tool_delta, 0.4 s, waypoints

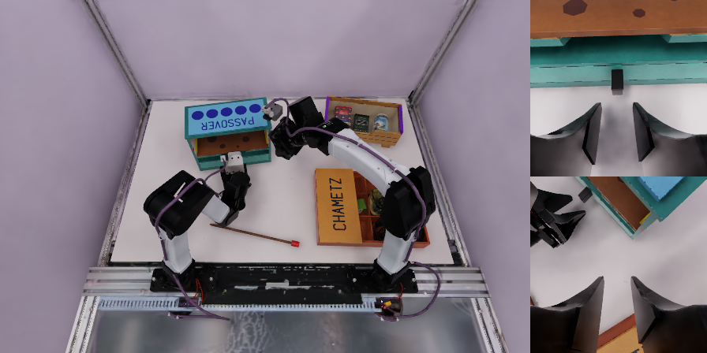R 30 768 534, -58 71 40, 57 0 82, 34. L -130 913 534, -12 29 95, 99 0 13, 38. Camera 954, -2 87 49, 100 2 0

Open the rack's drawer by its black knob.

R500500500500500500499 L507501528501500500501
